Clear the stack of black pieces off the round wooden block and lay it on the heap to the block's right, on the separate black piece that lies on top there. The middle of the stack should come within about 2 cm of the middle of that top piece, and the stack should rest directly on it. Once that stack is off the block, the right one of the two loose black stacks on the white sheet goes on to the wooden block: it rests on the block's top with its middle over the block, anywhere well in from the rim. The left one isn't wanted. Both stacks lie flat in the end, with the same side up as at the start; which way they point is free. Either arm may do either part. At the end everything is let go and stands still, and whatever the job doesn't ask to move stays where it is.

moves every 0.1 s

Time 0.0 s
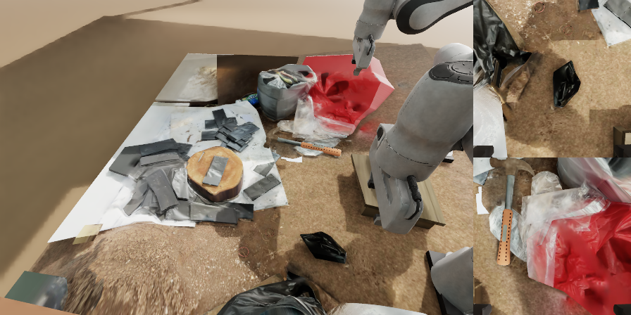C546 R611611470499600501524499597078e724526442 L573613322500600500524500597079e685526295

L491502505500502500500
L483504510501504501500
L465510521502510501500
L450515531503515501500
L434521541505522501500
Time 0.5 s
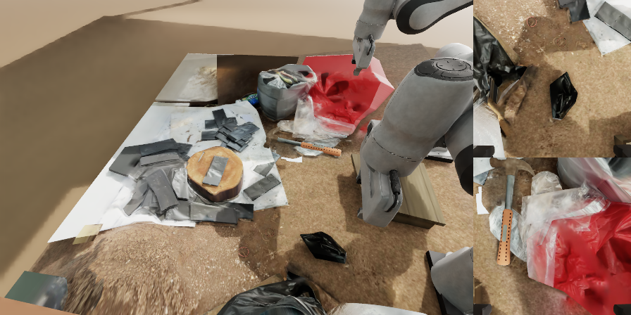C546 R611611470499600501524499597078e724526442 L567613325496600501531500595078e679524296

L422525547506527501500
L414529550507532501500
L411530550508536501500
L409531550508539502500
L409531550508541503500
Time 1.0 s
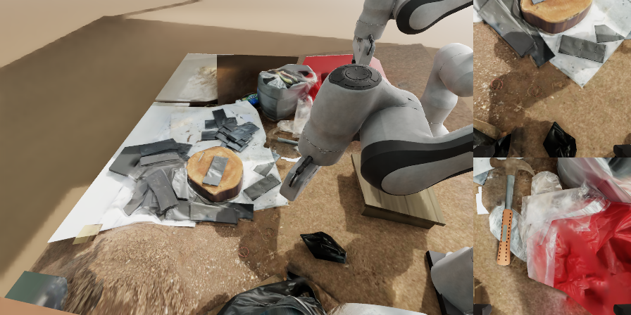C546 R611611470499600501524499597078e724526442 L538620344495599514569493572078e644520305

L409531550508542505500
L409531551509542505500
L410533552509542506500
L412535553509542505500
L416539555509541504500
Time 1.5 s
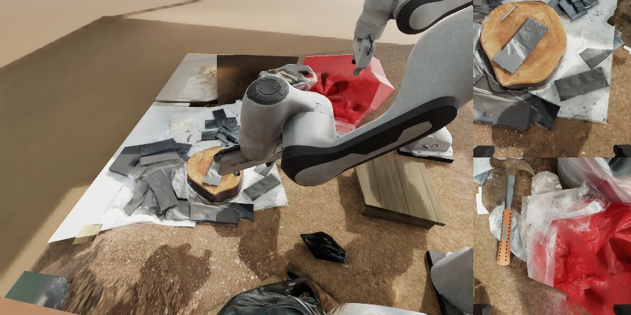C546 R611611470499600501524499597078e724526442 L512629361497597525595495532078e617529317

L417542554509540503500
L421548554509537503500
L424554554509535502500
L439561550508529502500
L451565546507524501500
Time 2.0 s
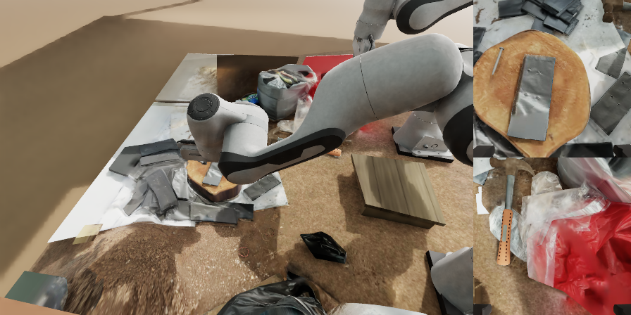C546 R611611470499600501524499597078e724526442 L488644380506594533599498487078e590553325

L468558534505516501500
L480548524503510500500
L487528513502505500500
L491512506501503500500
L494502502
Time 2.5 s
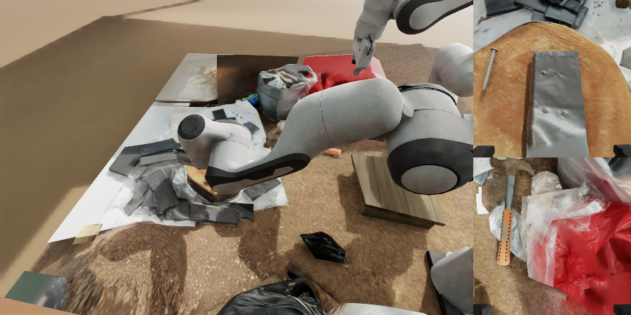C546 R611611470499600501524499597078e724526442 L481662389509593537597500475078e581572329

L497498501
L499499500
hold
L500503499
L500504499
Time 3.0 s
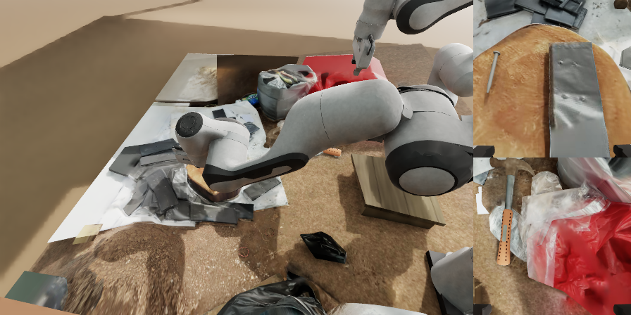C546 R611611470499600501524499597078e724526442 L481660390510593536596500474078e581573329

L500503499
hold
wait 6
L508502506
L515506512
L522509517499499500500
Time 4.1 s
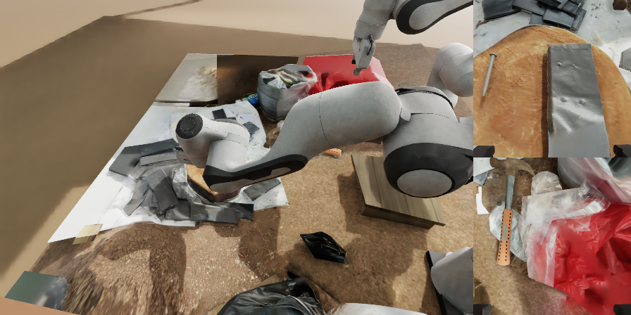C546 R611611470499600501524499597078e724526442 L481661391511592537596500473078e580574329

L526511519
L520513514498497501500
L514514508499497501500
L508513501499496501500
L504513497499496502500
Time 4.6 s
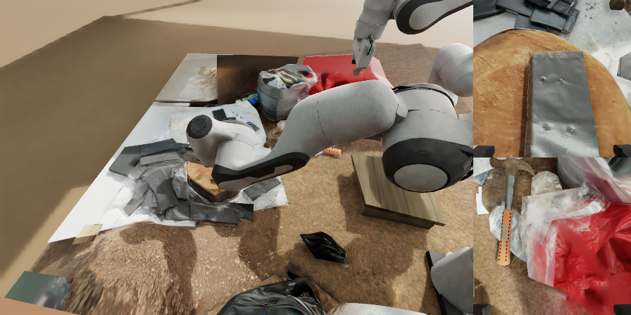C546 R611611470499600501524499597078e724526442 L487667396512592536596499472078e581573331

L502512497499496502500
L502512498499497501500
L503511498500497501500
L503511497500497501500
L502508498500497502500
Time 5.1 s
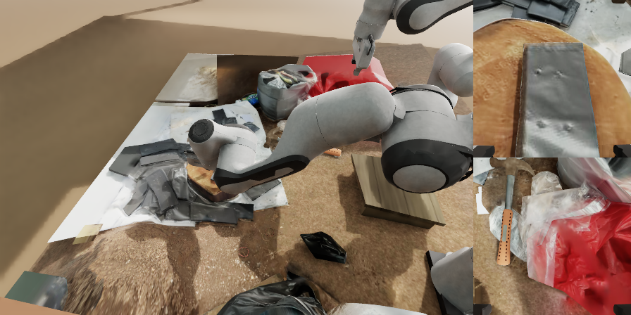C546 R611611470499600501524499597078e724526442 L488670396512593536596498472078e581574332

L502506498500497502500
L501504499500497502500
L501503499500497502500
L501503499
L501503499
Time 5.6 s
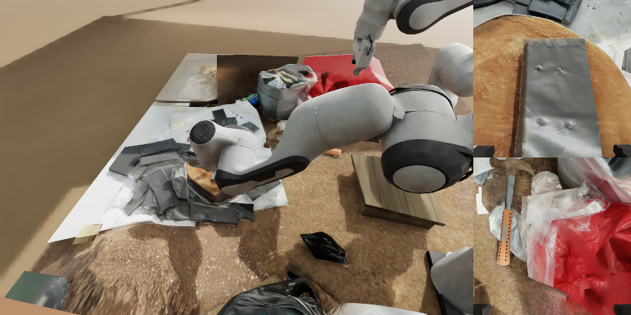C546 R611611470499600501524499597078e724526442 L488671395511593536596499473078e581574332

L502502499
L503500500
L503500500
L503500500
L503500500
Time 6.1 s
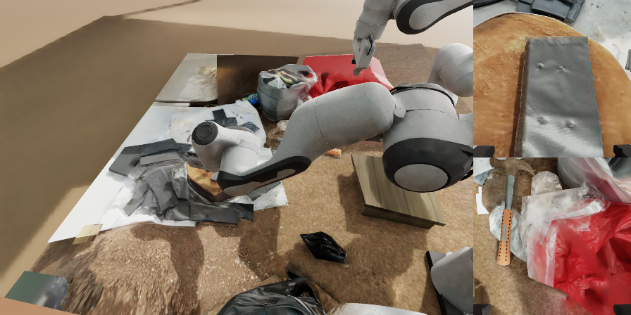C546 R611611470499600501524499597078e724526442 L488671395509593536597501475078e581573331

L503500500
L502500500
hold
hold
hold
L500500500500501499495
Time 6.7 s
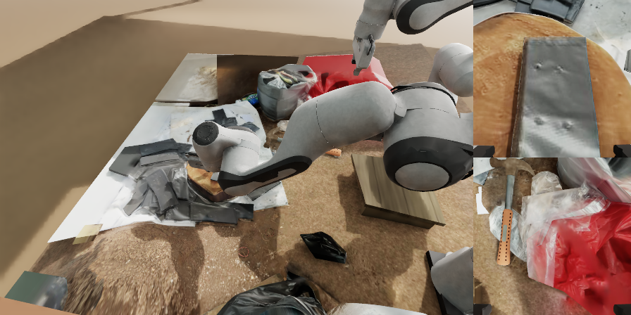C546 R611611470499600501524499597078e724526442 L488671395509593536597500475077e582573332

L500501500500501499495
L500501500500501499495
L500501500500501500495
L499501500500500500495
L499501500500500500495
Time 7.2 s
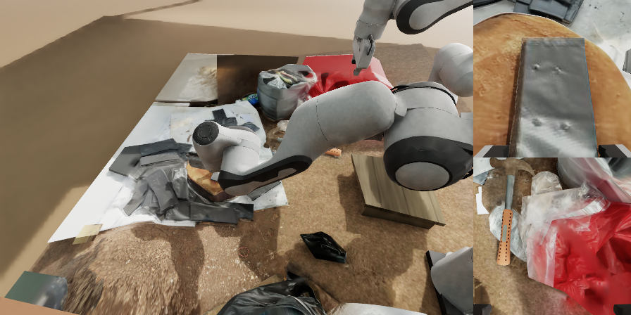C546 R611611470499600501524499597078e724526442 L489671395509593536597500475060e582572332

L499491500500500500495
L499480501500500500495
L505469516500495500495
L511458530500491500495
L521464553500484500495
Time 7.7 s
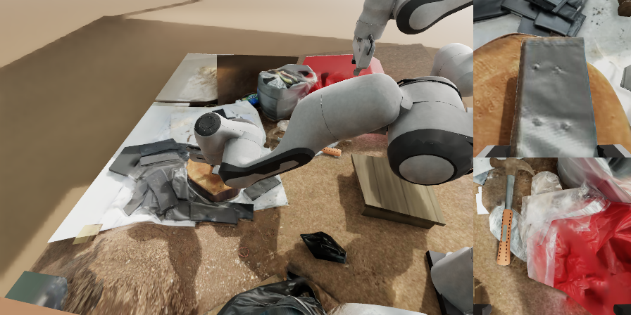C546 R611611470499600501524499597078e724526442 L490665401508593537598499480056e584570334

L528474569500478500495
L531486579499473501508
L532495582499469501500
L530498581500467502500
L527498579500466502500
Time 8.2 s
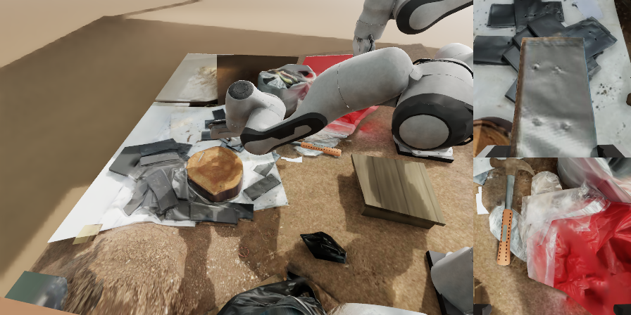C546 R611611470499600501524499597078e724526442 L503660428498593536599498511056e593567346

L523503579501467502500
L520508580500468503500
L513522573500473503500
L508534566500478504500
L498540545501485504500
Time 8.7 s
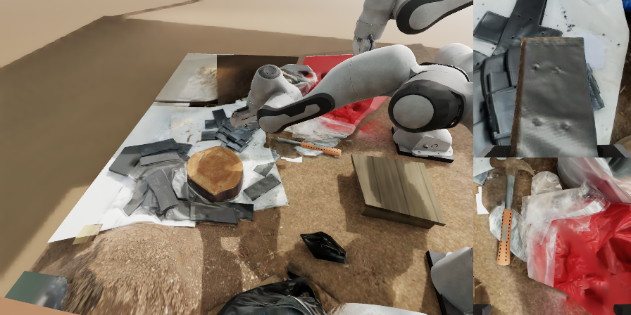C546 R611611470499600501524499597078e724526442 L518664456486594531588497548056e604575363

L489542527501490505500
L483529514502494504500
L482516507502497504500
L484504507502499504500
L487498507502499503500
